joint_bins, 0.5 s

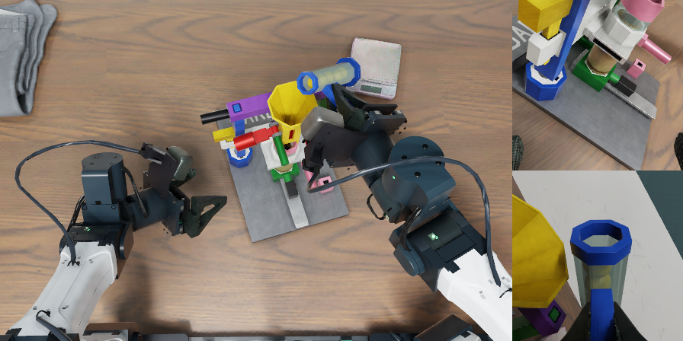R joints 30 63 40 15 5 -56, 346 -74 308, 91 40 -14, 32 -45 83, 12. L joints 0 73 23 3 51 12, 270 124 118, 44 -77 -46, -66 -63 41, 90. Camera 22 38 925, 33 0 -95, 0 -100 0

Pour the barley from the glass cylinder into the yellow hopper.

132 129 118 155 139 68 0 128 128 128 128 128 128 255
